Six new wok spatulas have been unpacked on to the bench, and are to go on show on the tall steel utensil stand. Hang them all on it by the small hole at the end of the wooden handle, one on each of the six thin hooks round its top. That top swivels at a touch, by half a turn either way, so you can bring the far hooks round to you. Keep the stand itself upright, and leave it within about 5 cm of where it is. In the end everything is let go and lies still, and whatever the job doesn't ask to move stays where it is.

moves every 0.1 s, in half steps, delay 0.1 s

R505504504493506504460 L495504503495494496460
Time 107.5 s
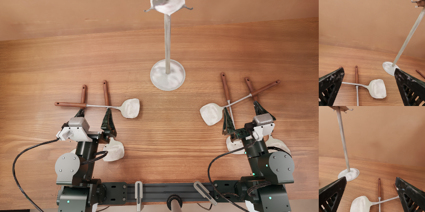C570 R553645301481499598598498519091 L444647299508508599598481494092

R512508509488512507460 L489506505488486491460
R525514518477522512468 L477512512480476486467
R538510524473530517486 L464504515478466483485
R547500528473536521493 L452486517480460479493
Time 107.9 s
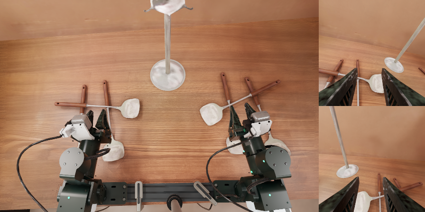C570 R555651303487512598599502513039 L443655301502524597597476504038

R552492532474540523500 L449472519487456478500
R556492534475540524500 L446472523487456478500
R558494537477540523500 L443478525485456476500
R561496538477540523500 L443478530484458477500
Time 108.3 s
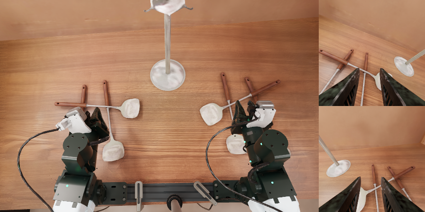C570 R561655308502531595599512494039 L436658303486540591591470527038

R563498542477542523500 L440482529484456477500
R565498545478542522500 L441484534485458479500
R566500547477540521500 L439486535487458478500
R568504550477540521500 L435488539485458479500
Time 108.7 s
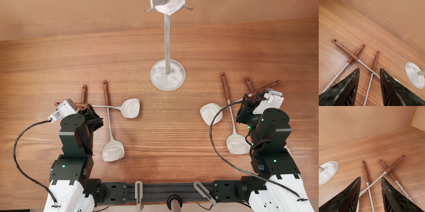C570 R571660314516550585594517472039 L427663306473557578579467551038

R569504552477540521500 L436488541486458481500
R567506553477540521500 L434490545486460481500
R564502552479540520500 L433492543487460482500
R561498550481538519500 L437490543487460482500
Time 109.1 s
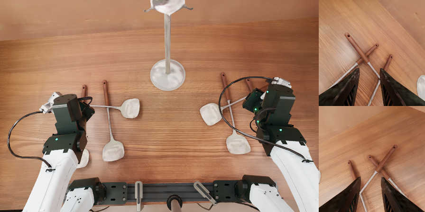C570 R580667321524569569586518452039 L418668310466573559562471572038

R556498546480540517500 L444492543486462481500
R550496540480540517500 L450488542487462482500
R544496539482540516500 L454488540485460483500
R535488530492532510500 L467482534497472490500
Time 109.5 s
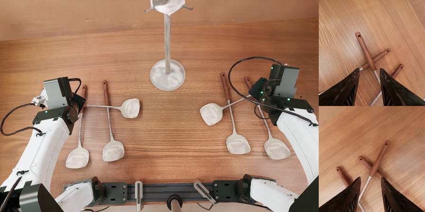C570 R586671325527583550574515435039 L411672313465586538545479587038

R533488527491532508500 L469482533497470490500
R532490523485534509500 L469484526491468489500
R532490525490528506500 L469482530494472494500
R529490525490530506500 L471482529494472494500
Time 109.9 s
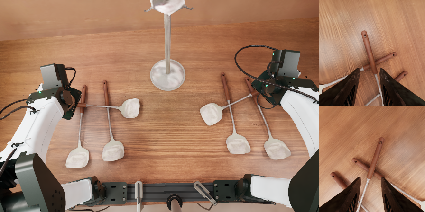C570 R589672327527589536565511424039 L409673314467591525531485594038

R526492519486532508500 L471484525490470492500
R526492524490528506500 L472484527494472494500
R526494524488532507500 L473488528492470491500
R526494519480534510500 L475488524487466489500
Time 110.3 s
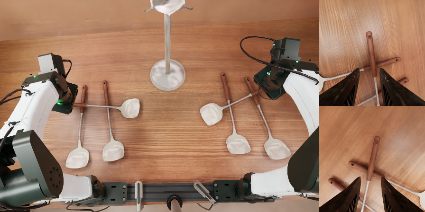C570 R590673328525594522555504417039 L407674314470595511518495598038

R525496522484534508500 L475490529489468490500
R524496525490530506500 L478492530495472491500
R519494519497522502500 L482490525500480496500
R515494517503514501500 L484488524504488500500
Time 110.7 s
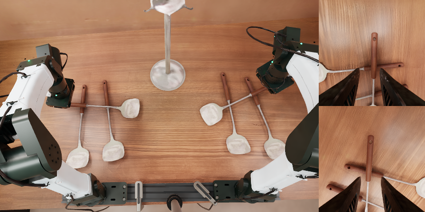C570 R592673330523597508544497410039 L405674316475597498505503600038

R512494512504510500500 L486488520507492500500
R511494510503508498500 L487488517505494501500
R511494510502506499500 L487488517505496501500
R511494510502506499500 L487488517505496501500
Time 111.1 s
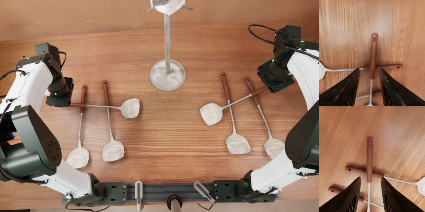C570 R593673330523597508542498409039 L405674317476597498503503600038

R510496508 L491490512
R507498503 L495496508
L498498504
hold
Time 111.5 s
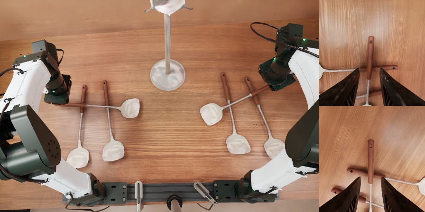C570 R593673331523597509540499408039 L404673319475597500501501600038

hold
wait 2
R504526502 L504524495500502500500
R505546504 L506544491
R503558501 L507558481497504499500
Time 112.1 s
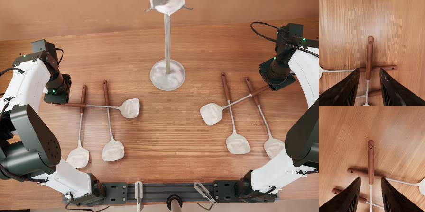C570 R594674333524597511540500408039 L403674320474597502501498600038

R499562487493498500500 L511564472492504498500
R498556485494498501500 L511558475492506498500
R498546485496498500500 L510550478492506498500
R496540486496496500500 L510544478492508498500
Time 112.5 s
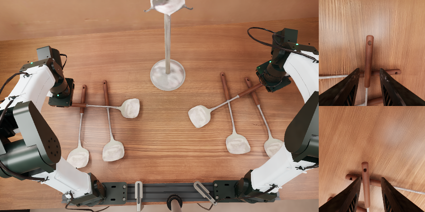C570 R595681333524597510539500408039 L403681319474597502501498600038

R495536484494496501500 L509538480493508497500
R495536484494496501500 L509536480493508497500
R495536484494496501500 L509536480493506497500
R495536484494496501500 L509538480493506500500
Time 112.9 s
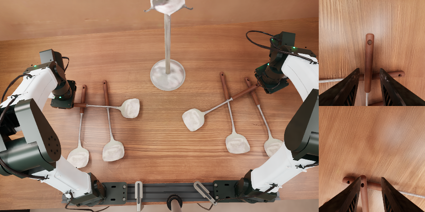C570 R595684333524597510539500408039 L403684319475597503503498600038

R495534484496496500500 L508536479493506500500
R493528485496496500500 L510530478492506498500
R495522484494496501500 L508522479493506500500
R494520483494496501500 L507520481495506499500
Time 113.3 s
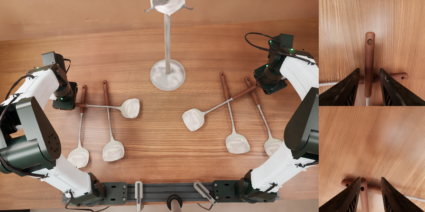C570 R595686334524596511539501408039 L404686319475597502504499600038

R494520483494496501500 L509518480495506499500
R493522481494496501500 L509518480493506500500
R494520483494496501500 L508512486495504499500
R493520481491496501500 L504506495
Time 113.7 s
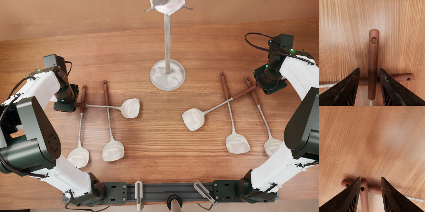C570 R595686334524596511539501408039 L404688316476597501505501600038

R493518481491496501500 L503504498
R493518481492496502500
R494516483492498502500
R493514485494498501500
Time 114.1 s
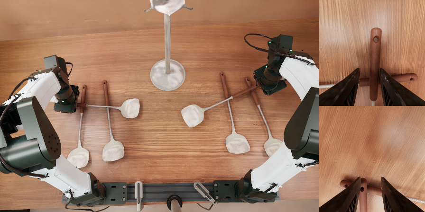C570 R595687333525596511539500408039 L404688316476597500506501600038

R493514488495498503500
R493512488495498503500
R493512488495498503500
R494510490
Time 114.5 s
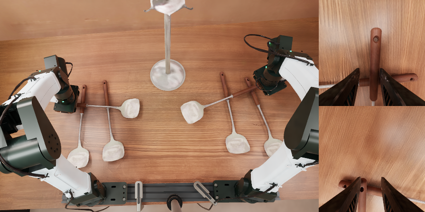C570 R595687333525596511539500408039 L404688316476597500506501600038

R494510490
R485492490
R477472488
R456462489
R437454501
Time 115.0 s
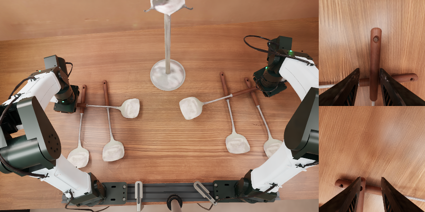C570 R594687329524597504540494408039 L404688316476597500506501600038

R421460513510504501500
R419472516513506502500
R447472516515510502500
R461482512513512502500
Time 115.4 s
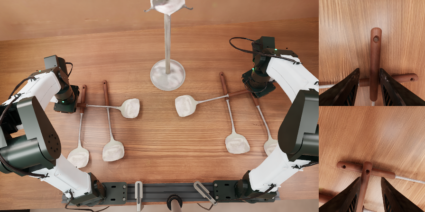C570 R582686328524597503542492409039 L404688316476597500506501600038

R467486515514512501500
R465490516514510501500
R473486517513508502500
R482488520514508501500
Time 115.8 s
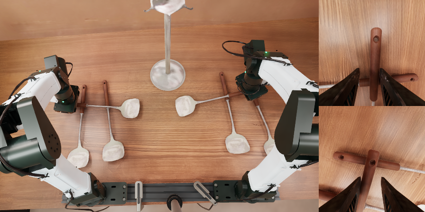C570 R578688327523597502539492408039 L404688316476597500506501600038

R486492523514508501500
R485496521512506500500
R485496521510506501500
R487494522510504501500
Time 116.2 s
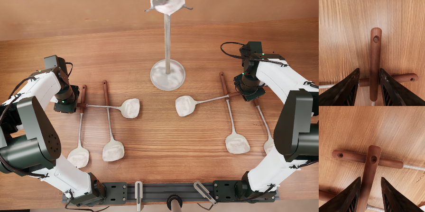C570 R577690327523597503537494407039 L404688316476597500506501600038

R488498519510504501500
R488502519510504501500
R488502519508504502500
R488496519507504500500
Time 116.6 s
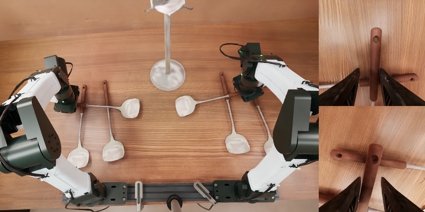C570 R577692327523597503536494407039 L404688316476597500506501600038

R489490521510504501500
R490488522510502501500
R492488521510502501500
R492486521510502501500
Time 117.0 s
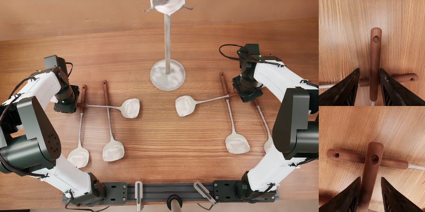C570 R577692327523597503535494407039 L404688316476597500506501600038

R493486519507502500500
R493488516507502500500
R498488515507502500500
R499488514507500500500
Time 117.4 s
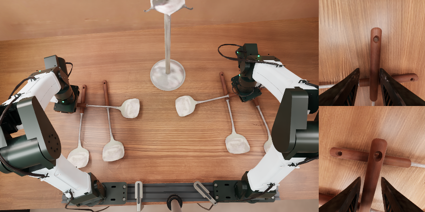C570 R576692328523597504535495406039 L404688316476597500506501600038

R500488512
R501488509
R500490507
R500492504
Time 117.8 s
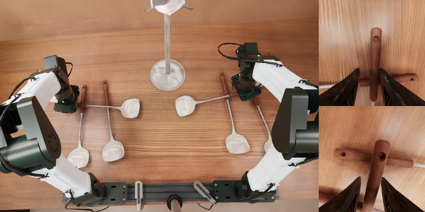C570 R576692329523597505535497406039 L404688316476597500506501600038

R500492504
R501494502
R501494502
R501494502
hold
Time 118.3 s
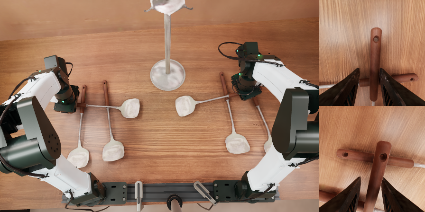C570 R576691329523597506534498406039 L404688316476597500506501600038

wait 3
R496496498499506498500
R492492495499514498500
R490486495500520496500
R490484492501526495500
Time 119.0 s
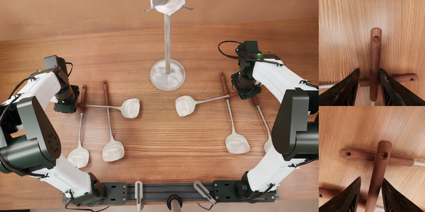C570 R574690330523597506532498405039 L404688316476597500506501600038

R492486491502528492500
R495486491502528492500
R501488495500520493500
R505494497500514493500
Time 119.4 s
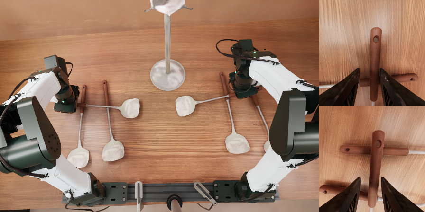C570 R572687329525597504522499402039 L404688316476597500506501600038

R507498496500510493500
R508500493499506494500
R505500492497504495500
R505500492497504495500
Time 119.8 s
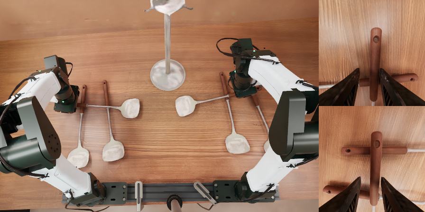C570 R572687329526596504519499402039 L404688316476597500506501600038

R504502495
R503502498
hold
hold
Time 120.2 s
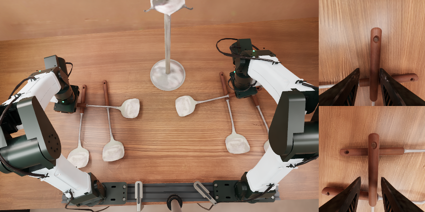C570 R573687329528596503518498402039 L404688316476597500506501600038

hold
hold
R500502500498500501462 L500500500500500500462
R500502500498500501462 L500498500500500500462
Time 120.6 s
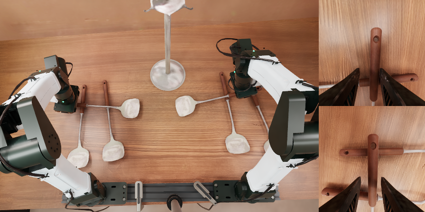C570 R573687328528596503518498402015 L404688316476597500506501600016

R498504501501500502486 L500500500500500500485
R500504500501500502486 L500500500500500500485
R499504498498500501486 L499498498500500500485
R499504498
R499504498
R500498500 L502488499
R500494500 L502476499
R498484501 L505454504505510501490
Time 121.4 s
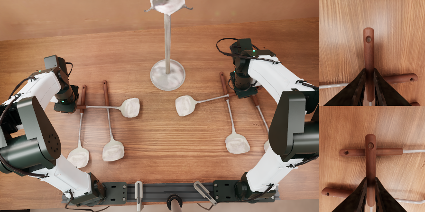C570 R573686328528596503518498402016 L404688316476597500506502600016

R498474501 L508432509511518503490
R496464505 L511412519520532506490
R496458505 L516402523526542508490
R494454509510492501490 L526408517526550508490
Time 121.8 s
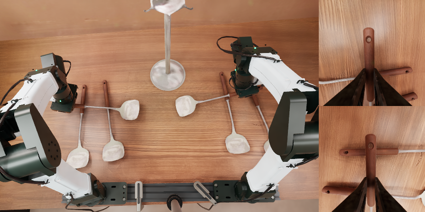C570 R573683328528596500518495402016 L405679317474596507516497599016

R492450510514482501490 L531420509523554507490
R491442508520468498490 L535426512522554505490
R489442505521458496490 L538426512522556505490
R488448496517450494490 L542426515523556507490
